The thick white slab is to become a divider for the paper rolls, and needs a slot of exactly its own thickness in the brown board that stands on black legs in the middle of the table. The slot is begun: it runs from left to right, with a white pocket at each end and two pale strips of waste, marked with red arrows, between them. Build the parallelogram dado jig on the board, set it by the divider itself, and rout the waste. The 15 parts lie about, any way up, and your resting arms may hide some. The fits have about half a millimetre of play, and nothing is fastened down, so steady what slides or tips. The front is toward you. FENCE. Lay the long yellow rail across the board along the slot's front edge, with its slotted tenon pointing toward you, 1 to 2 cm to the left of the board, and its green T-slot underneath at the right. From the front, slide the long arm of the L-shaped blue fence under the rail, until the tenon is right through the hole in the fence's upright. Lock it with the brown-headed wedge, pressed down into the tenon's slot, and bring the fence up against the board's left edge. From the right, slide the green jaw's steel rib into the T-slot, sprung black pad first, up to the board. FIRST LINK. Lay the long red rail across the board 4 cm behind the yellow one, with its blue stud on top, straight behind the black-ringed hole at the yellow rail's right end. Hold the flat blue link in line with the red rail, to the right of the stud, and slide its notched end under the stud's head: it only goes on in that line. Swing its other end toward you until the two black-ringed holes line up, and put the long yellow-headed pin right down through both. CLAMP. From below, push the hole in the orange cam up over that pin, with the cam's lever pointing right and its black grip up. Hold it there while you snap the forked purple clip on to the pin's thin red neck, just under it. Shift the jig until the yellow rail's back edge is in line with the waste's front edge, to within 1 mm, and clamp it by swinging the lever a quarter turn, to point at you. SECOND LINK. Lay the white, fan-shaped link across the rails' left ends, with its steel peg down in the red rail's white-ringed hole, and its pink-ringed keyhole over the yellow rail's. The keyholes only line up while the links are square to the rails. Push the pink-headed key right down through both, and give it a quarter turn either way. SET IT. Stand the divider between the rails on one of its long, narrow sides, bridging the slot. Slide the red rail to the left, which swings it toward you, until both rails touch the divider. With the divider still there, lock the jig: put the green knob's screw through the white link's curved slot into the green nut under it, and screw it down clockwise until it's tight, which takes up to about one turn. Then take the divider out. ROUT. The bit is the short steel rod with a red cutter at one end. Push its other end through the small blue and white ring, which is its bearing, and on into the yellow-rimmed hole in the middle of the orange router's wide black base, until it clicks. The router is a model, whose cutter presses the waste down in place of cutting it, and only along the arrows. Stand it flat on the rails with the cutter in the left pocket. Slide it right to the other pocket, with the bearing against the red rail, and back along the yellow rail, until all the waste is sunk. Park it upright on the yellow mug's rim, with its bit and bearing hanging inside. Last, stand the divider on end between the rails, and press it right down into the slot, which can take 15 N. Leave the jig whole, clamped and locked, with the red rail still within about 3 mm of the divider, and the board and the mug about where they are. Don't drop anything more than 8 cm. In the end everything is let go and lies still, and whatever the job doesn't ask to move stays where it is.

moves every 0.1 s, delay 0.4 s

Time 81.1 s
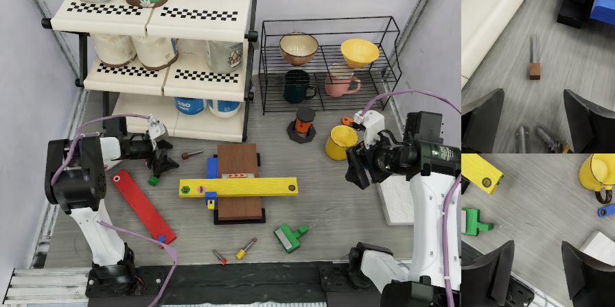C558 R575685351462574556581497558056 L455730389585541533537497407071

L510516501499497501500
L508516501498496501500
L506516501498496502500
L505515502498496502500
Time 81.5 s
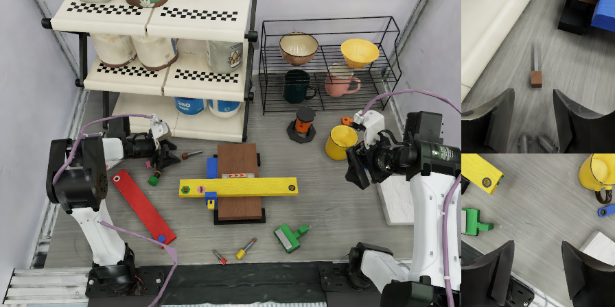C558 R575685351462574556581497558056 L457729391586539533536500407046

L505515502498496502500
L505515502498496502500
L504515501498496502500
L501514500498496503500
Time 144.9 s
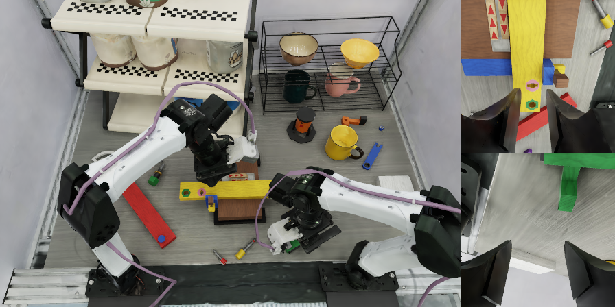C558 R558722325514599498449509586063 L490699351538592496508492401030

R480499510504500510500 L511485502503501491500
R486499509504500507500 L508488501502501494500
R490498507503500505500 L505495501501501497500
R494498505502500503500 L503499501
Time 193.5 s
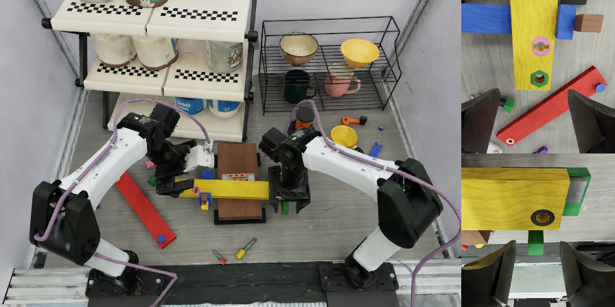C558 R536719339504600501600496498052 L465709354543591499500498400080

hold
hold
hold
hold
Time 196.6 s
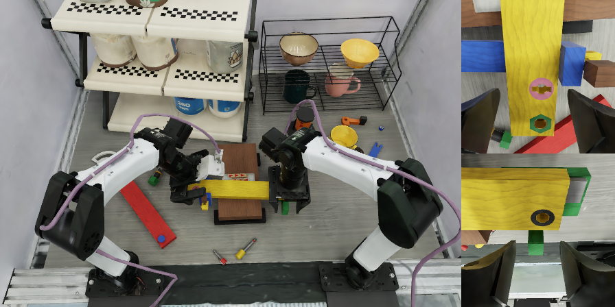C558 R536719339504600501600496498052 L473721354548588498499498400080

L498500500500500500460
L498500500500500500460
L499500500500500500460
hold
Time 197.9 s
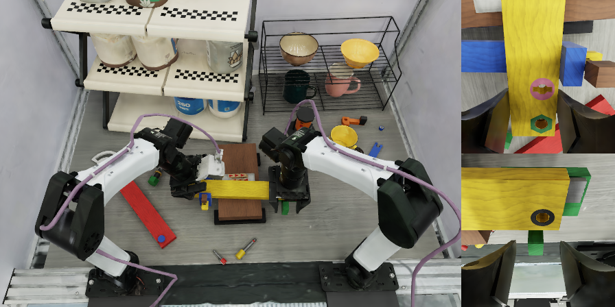C558 R536719339504600501600496498052 L473721354548588498499498400050

R498502509500494501500 L513500498500496499490
R497502510501493501500 L514500498500496498490
R495500510501494501500 L516498500501498496490
R494499509502495502500 L517497501501500494490
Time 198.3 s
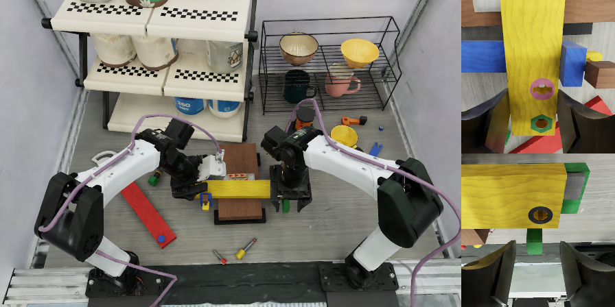C558 R537719340503600501600497500052 L474721353546589499503498400050

R494498509502497502500 L517497502502501493490
R494497509502498502500 L516497502502501493490
R494497508502498502500 L516497502502502493490
R494497508502498502500 L516497502502502493490
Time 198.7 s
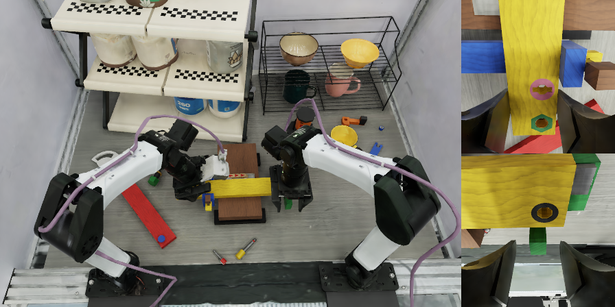C558 R538721340504600499600496503052 L475721352545589501506498400050

R494498507502498502500 L516496502502502493490
R496499505 L515496502502502493490
R498500502 L515496502502502493490
L515497502502502493490
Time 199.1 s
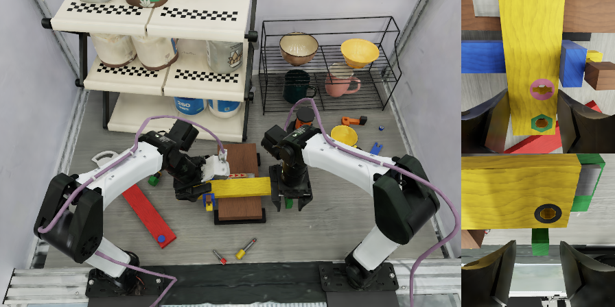C558 R538720341504600500600496504052 L475721352545589501507498400050

L515496502502502494490
L514496502502502494490
L512496502501502495490
L508496502500501496490
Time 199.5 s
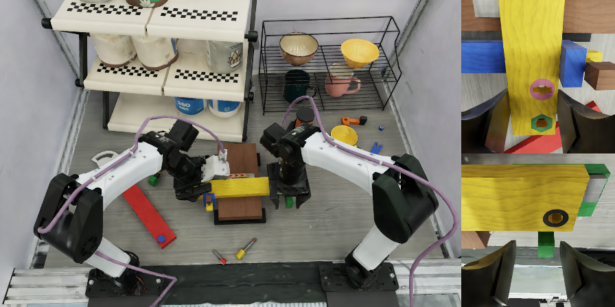C558 R537720343502600501600498506052 L475721352546589501507498400050

L505497501500501497490
L505497501
L505497501
L505497501
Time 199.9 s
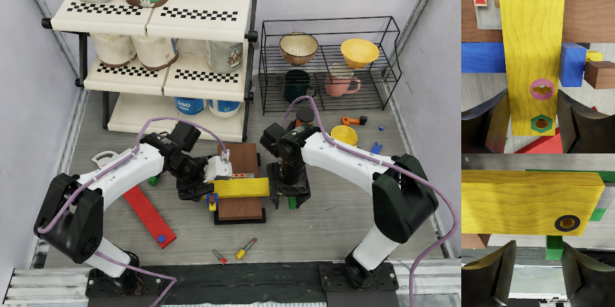C558 R537720343502600501600498506052 L478721353548588502506499400050

L504497501
L504497501
L504497501
L504497501
L504497501
L503497501
L503497502
L503497501
L503498501
L503498502
L502498502
L502498502
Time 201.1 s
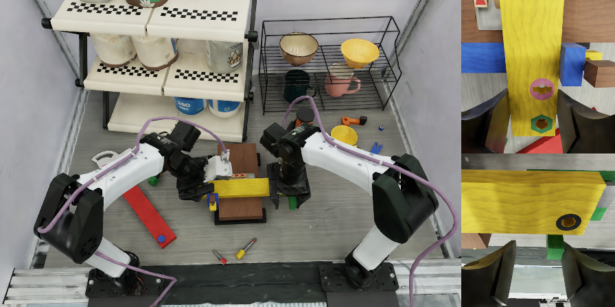C558 R537720343502600501600498506052 L478721353549587502506499400050

L502498501
L502498501
L502498501
L502498501
R498500500500500500476 L502498502
R497500500500500500476 L502498501
R494500500500500501482 L502498501
R485500501500500504500 L502498501
R483500501500500505500 L502498501
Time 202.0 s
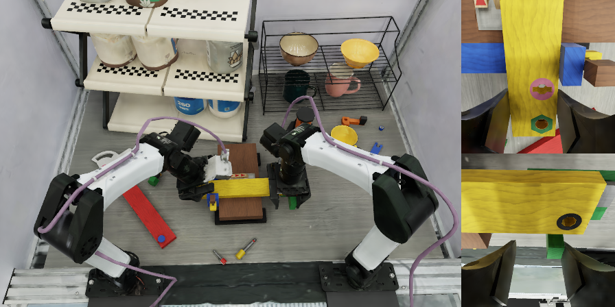C558 R537720343503600501600497506049 L478721352549587501506499400050

R481500501500500505500 L502498501
R481499501500500505500 L502498501
R482499501500499505500 L502498501
R481499501501499505500 L502498501
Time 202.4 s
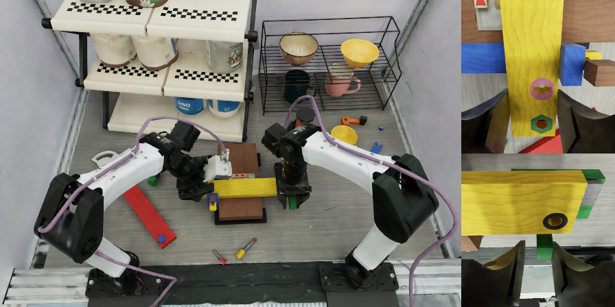C558 R539720343507600501600493505030 L478721353549587501505498400050

R481499501501499506500 L502498501
R481499501501499506500 L502498501
R482499501501499506500 L502498501
R482499502501500507500 L502498501
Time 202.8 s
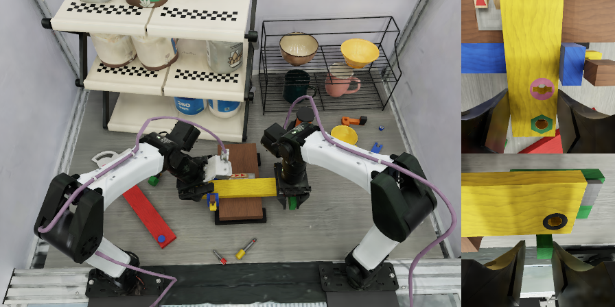C558 R539720343508600500600492505030 L478721353549587501505498400050

R482498502501500507500 L502498501
R482498503501500507500 L502498501
R482498503501500507500 L502498501
R482498503501500507500 L502498501
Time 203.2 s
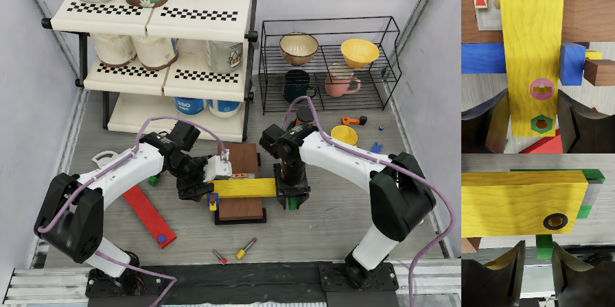C558 R539720342509600500599491505030 L478721353549587501505499400050

R482498503501500508500 L502498501
R482498503501500508500 L502498501
R492492502501500505504 L502498501
R502486501501500501500 L502498501
R503476500501498503500 L502498501
R505468498501496504500 L502498501
R510469495498487509500 L502498502
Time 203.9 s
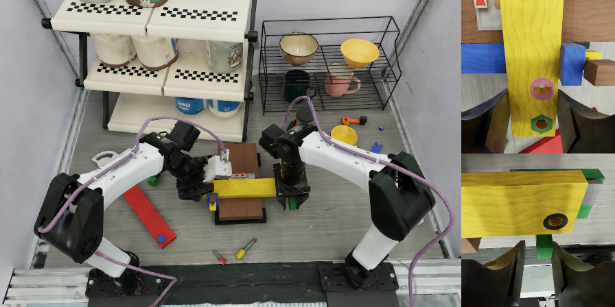C558 R539720342509600500599491505030 L478721353549587501505499400050

R516474492496479514500 L501498502
R521483489495467520500 L501498502
R528491487494459522500 L501498502
R530499484498452524500 L501498502
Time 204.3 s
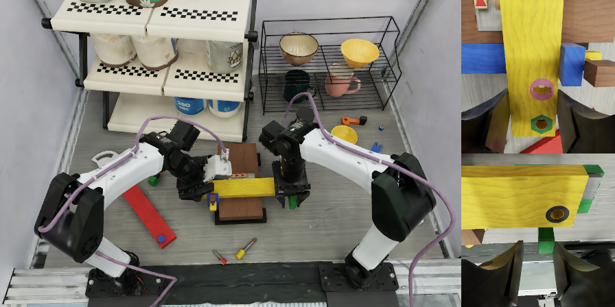C558 R539716342508600500599492507034 L478721352550587501505498400050

R528504483501448526500 L501499502
R522504485508447529500
R517503489514448532500
R511502494521450533500
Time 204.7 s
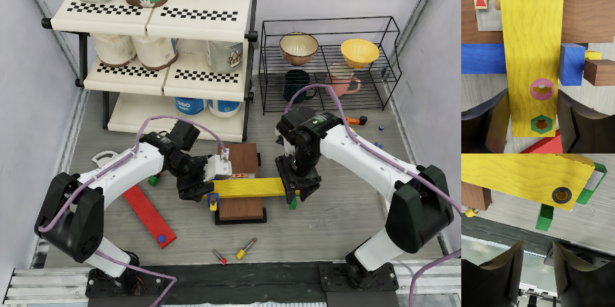C558 R541709342486599498594514531034 L478720352550586500505497400050

R508501496526453534500
R503499500531456533500 L499500502
R500498502535459532500 L498500502
R496497504537463530500 L498500502
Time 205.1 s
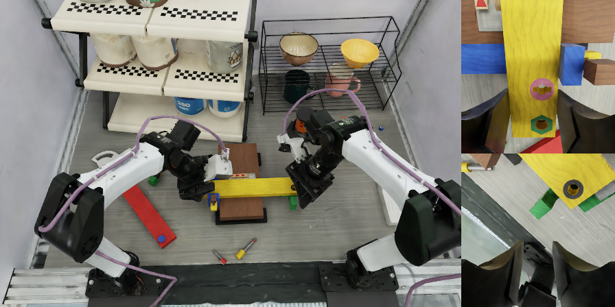C558 R547709340461592492565534568034 L479720352550586501506497400050

R494498505538468528500 L498500502
R487509502529476521500 L498500502
R482520500520484515500 L498500501
R484519497511490509500 L498500501
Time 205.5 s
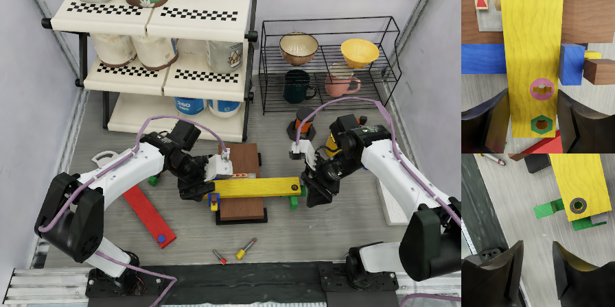C558 R548708341436577497525524594034 L479720352551586501506497400050

R490513497506494506500 L498500502
R496505498504497504500
R499505495501499503500
R501506492
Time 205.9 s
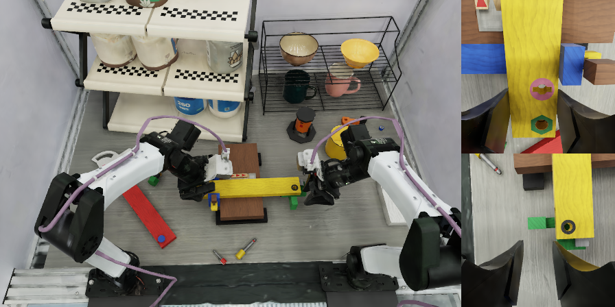C558 R546710343423564500502501600034 L479720352551586501506497400050

R501506490
R502505490
R502502494
R501501496
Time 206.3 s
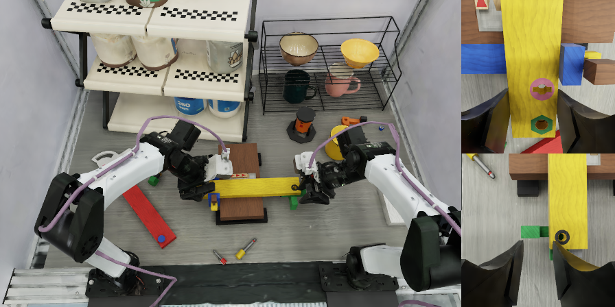C558 R544711345421561502499495600034 L479720352551586501506497400050

R501501497
R502501497
R502501498
hold
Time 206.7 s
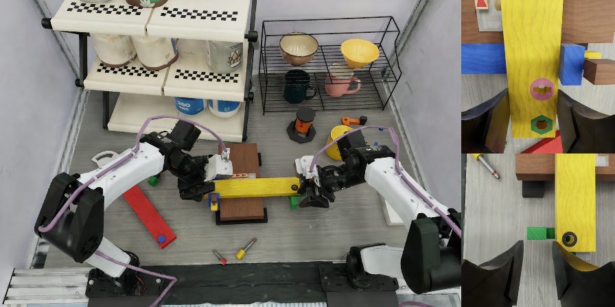C558 R543712343420560501497496600034 L479720352551586501506498400050

hold
hold
hold
hold
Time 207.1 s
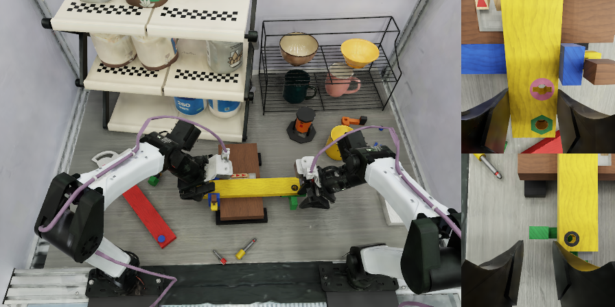C558 R544712342420560500498497600034 L479720353550586501505498400050

R497503501
R494506501
R492508502
R492507504
R491506504
R491506504
R490507504
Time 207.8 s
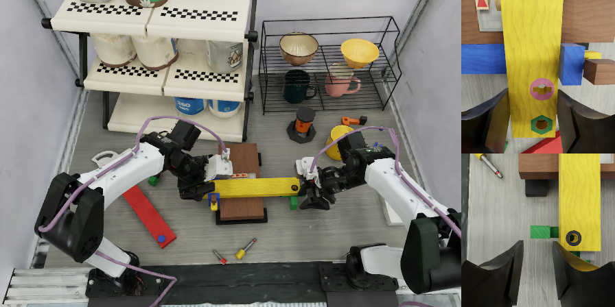C558 R544713341420560500498498600034 L479720353550586501505498400050

R491505504
R493504505
R496503505
R497502504
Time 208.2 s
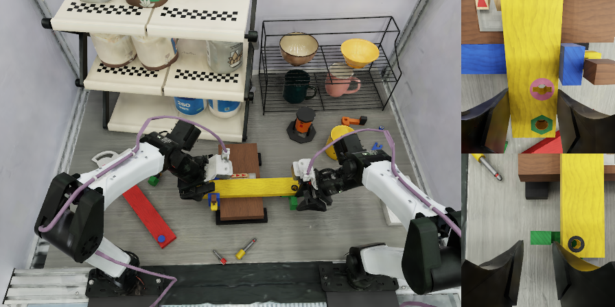C558 R542715341420560499498498600034 L479720353550586501505498400050

R498502503
R498502503
R499502503
R500502503
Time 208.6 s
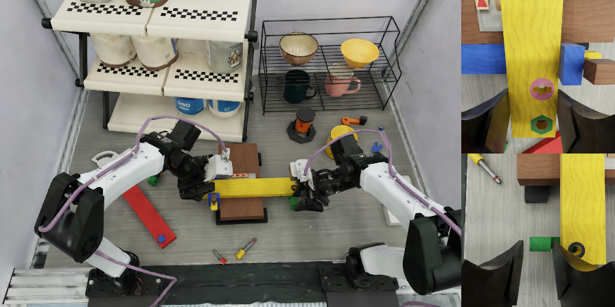C558 R540716341419559500498498600034 L479720353550586501505498400050

R502502502
R502502501
R501502500
hold
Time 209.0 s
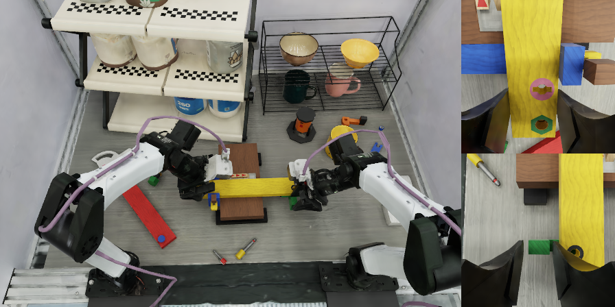C558 R539716342419559500498498600034 L479720353550586501505498400050

R500501500500500500495
R500500500500500500495
R500500500500500501493
R500500500500500501493
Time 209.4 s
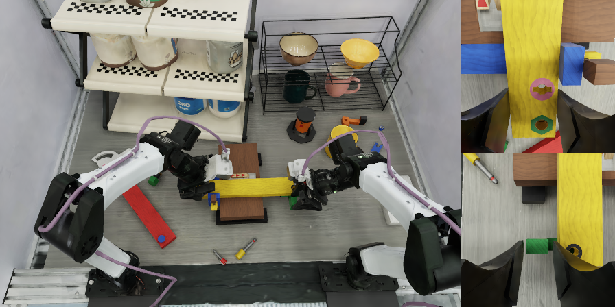C558 R540716342420560501498497600034 L479720353550586501505498400050

R500500500500499501493
R500499500500500501493
R500499500500500501493
R500499500500500501495
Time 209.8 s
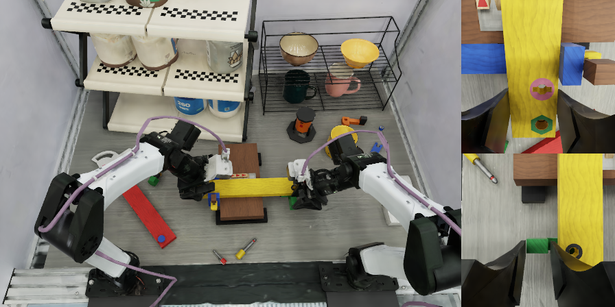C558 R540716342420560501498497600027 L479720353550586501505499400050

R500499500500500501495
R499499500500499500506
hold
hold
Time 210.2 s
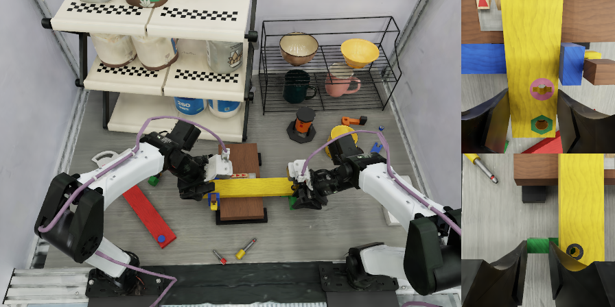C558 R540717342420560501498497600024 L479720353550586501505499400050

hold
R501499500
hold
R497498500
R493498499
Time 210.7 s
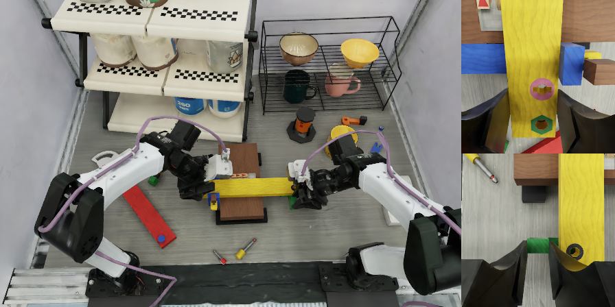C558 R540717342420560500498497600024 L479720353550586501505499400050

R491498499
R488498500
R489498500
R490498500
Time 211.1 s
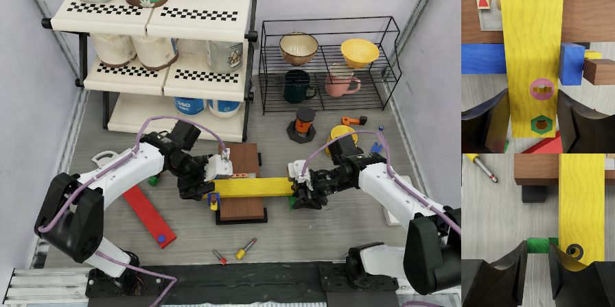C558 R540717342420560500498496600024 L479720353550586501505499400050

R490499500
R491499500
R493499500
R495499500
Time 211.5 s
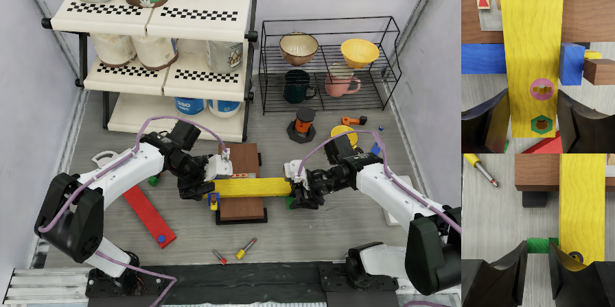C558 R537717342420561500497497600024 L479720353550586502505499400050

R497499500
R497500500
R497500500
R497500500
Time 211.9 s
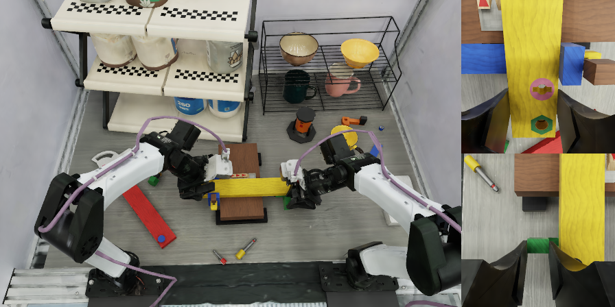C558 R536716342420561499497497600024 L479720353550586502505499400050

R498500500
hold
hold
hold
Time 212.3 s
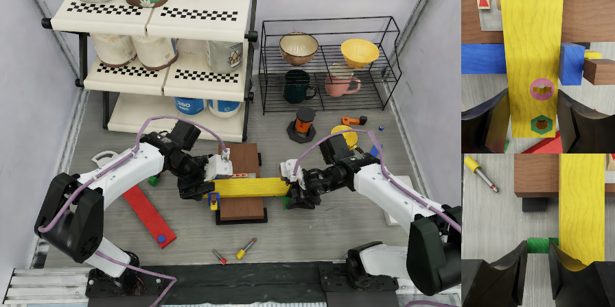C558 R535716342421561499498498600024 L479720353550586502505499400050

hold
hold
hold
hold
